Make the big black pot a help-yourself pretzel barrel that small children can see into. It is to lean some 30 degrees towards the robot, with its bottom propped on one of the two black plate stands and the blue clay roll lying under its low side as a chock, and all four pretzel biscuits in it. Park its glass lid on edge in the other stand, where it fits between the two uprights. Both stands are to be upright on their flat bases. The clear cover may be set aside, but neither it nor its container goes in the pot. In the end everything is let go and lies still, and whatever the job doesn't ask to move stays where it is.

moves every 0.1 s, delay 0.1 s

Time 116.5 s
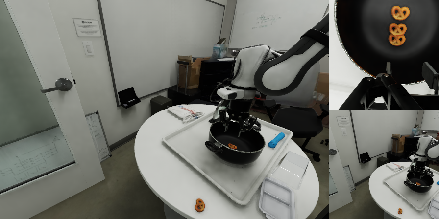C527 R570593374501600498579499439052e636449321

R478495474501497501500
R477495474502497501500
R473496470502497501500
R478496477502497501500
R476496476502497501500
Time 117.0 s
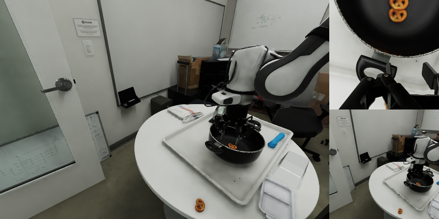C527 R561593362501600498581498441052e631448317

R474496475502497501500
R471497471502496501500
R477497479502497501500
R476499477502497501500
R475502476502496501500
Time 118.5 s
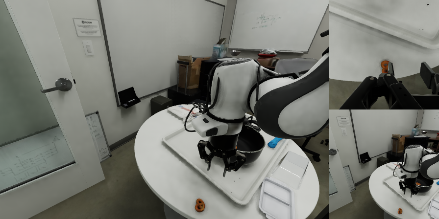C527 R539600330503600498586496450047e617454307

R470530489502497503500
R472530493502497504500
R473530495503497504500
R475528497503498504500
R477526499503498504500
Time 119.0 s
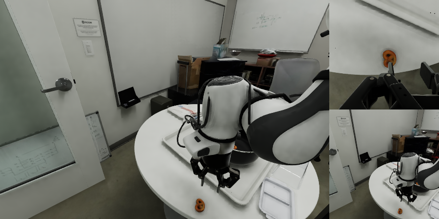C527 R533609323503600498588496452047e612461306

R478522500502498504500
R480519502502498504500
R481517503502498504500
R482516503502498504500
R483514503502499504500
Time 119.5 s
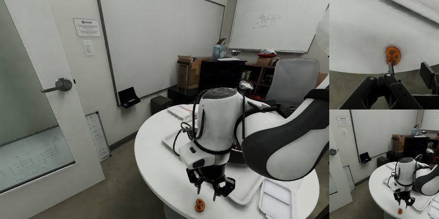C527 R530614321503600498588496454047e609466305

R483514503502499504500
R484514503503499504500
R485512503503499504500
R486510504503499503500
R487508505502499503500
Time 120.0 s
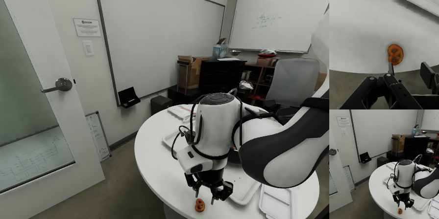C527 R529616320503600498589496454047e608469304

R487507506502499503500
R488507507502499503500
R489507506502499503500
R491506505502499503500
R493505503
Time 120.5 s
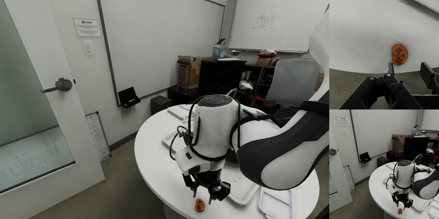C527 R527617321502600499589498455047e607470304

R496503502
R498501501
hold
hold
R501498500
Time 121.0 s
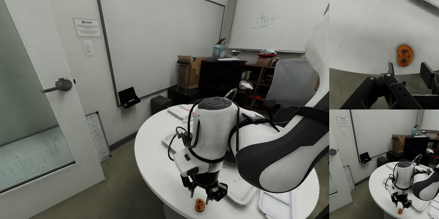C527 R526618321500600500589500455047e607472305

R502498499
R502498499
R502498499
R502498499
R502498499
R502498499
R502508499500498500500
R502515499500497500500
R501518499499496500500
R500521499499496500500
R498521500499495500500
R496520501500495501500
R494518502500495501500
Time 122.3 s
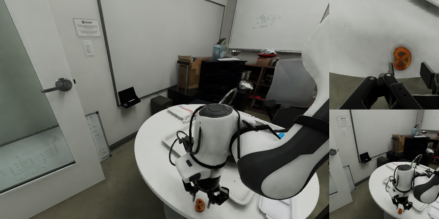C527 R527623320501600500590499457047e606475305

R494517502500495501500
R494514502499495501500
R494513502499495501500
R494514502499495501500
R494514502500495501500
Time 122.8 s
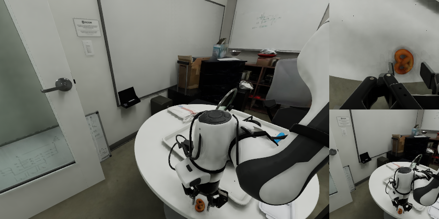C527 R527627320501600500592499460047e606478305

R494512502500496501500
R494509502500496501500
R495507502499497500500
R495506502499497500500
R495506502
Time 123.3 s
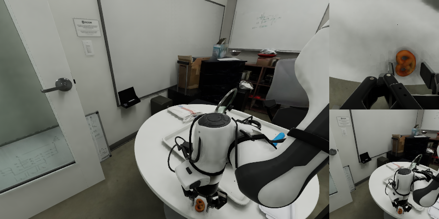C527 R527628320500600500592500461047e605480305

R497505501
R499504500
R500502499
R501500499499500499460
R501498498499501499460
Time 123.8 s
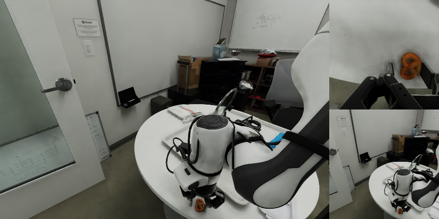C527 R526630321500600500593500464044e605482305

R501498498499501499460
R501498498499501500466
R501498498500500500469
R501498498500500500469
R501498499500500500469
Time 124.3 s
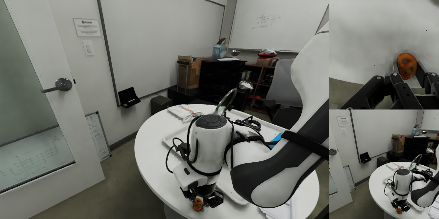C527 R526630321500600500593500463031e605482305

R502499499
R502499500
R502499500
R502499500
R502499500
R502499500
R502499500
R501498500
R501498500
R501498500
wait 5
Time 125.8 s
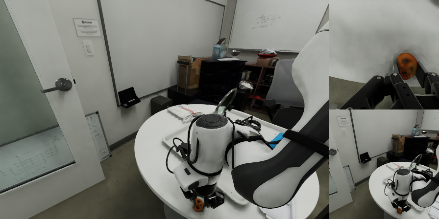C527 R526630320500600500593499463031e605481305

hold
R500487501
R500474501
R500451501500503500490
R501432500500505500490
R506420501499507499490
R512415502499508498490
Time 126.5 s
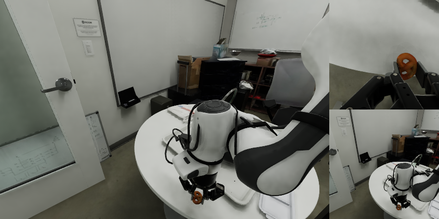C527 R524617322498600501592502461031e607472305

R527426516499509498490
R539439529499510498490
R545463535499509498490
R545481536498508498490
R540493532498506499490
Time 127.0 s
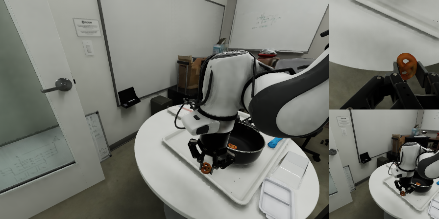C527 R532593332499600502587501451031e617453306

R527498521498503499490
R522498521498502500490
R521498523499502501490
R523497529499502502490
R519497526
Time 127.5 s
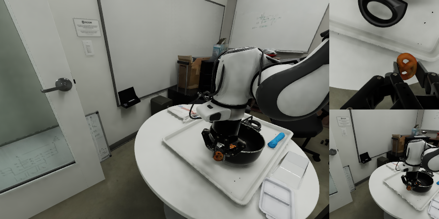C527 R545593343502600500584498445031e624449310

R520497529500502502490
R520498530500502502490
R522498533500502503490
R517498528500501503490
R518498530500502503490
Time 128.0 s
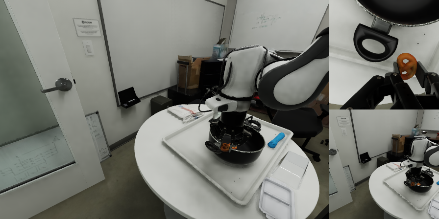C527 R556593354502600499581498441031e629448315

R519498531500502502490
R522498535500502502490
R517498529
R518498530500502502490
R519498532501502502490
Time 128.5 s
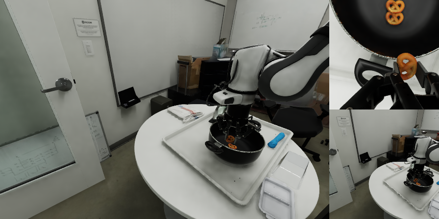C527 R566593367502600499578498437031e634447319

R522498536501502502490
R517498530
R517499532500502502490
R517501534500502502490
R519502539500503502490
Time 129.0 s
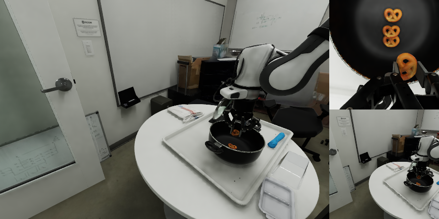C527 R577592377502600499575498434031e639447322

R514502534
R514510534500502502490
R513519534500502502490
R514527536500503502490
R508525530
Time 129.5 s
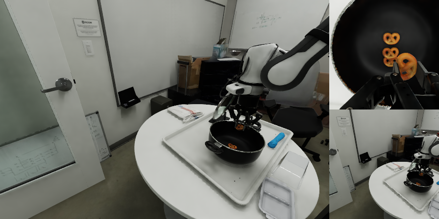C527 R586593387502600500572499430031e643448325

R504534527
R499541525
R498547524
R496552521
R494551518501498502490
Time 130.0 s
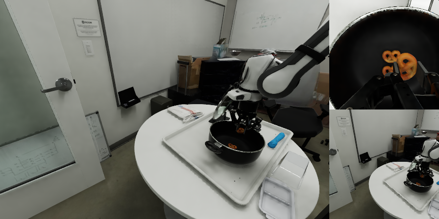C527 R592604392502600499570498428031e643456330

R491547516501498502490
R490540515501498502490
R490534515502498502490
R490529515502498502490
R491525514503497501490
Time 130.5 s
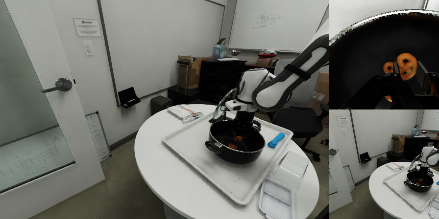C527 R592617394501600497569497428031e642467335

R491522513503497501490
R492520512503497501490
R492519511503497501490
R492519511503497501490
R492519511503497501490
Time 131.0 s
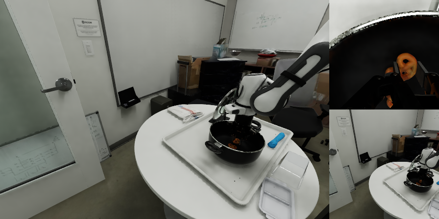C527 R592621394500600497569498428031e641471336

R492517510502497500490
R492514510502497500490
R493511510503497500490
R493510510503497500526
R493509509503497500526
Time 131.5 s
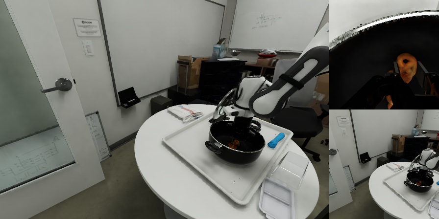C527 R591624395500600498569498428031e641473337

R494508508502497500526
R496507506501498500518
R498504504501499500510
R500502502
hold
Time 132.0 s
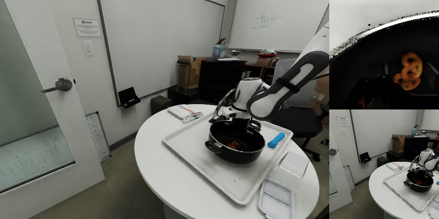C527 R590626397500600500571500430057e640476337

R500498499
R500498499
R500498499
R501498499
R501498499
R501498499
R501498499
R501498499
R501498499
R501498499
R501498499
R501498499
R501498499
R501499498
R501499498
R501500498
R501500498
hold
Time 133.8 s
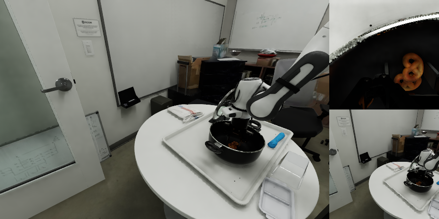C527 R590626397500600500571500430057e640476337

hold
hold
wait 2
R497486502500502501500
R494472503
R490450505500505500494
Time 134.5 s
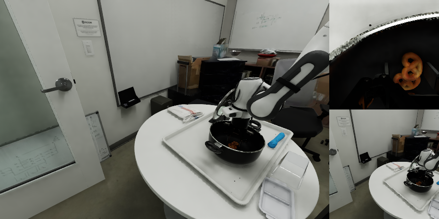C527 R589624398500600501571500430057e640473336

R487434505499507500494
R478427506497508500491
R471427507497509499495
R465447510496508499491
R462468513497508499500
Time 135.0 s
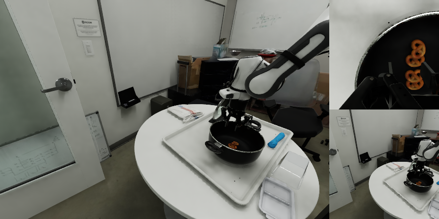C527 R583602403499600502567502425047e641463333

R462487515497507500500
R468499513497506500500
R472508513497505500500
R475512513497504500500
R477513513497504500500
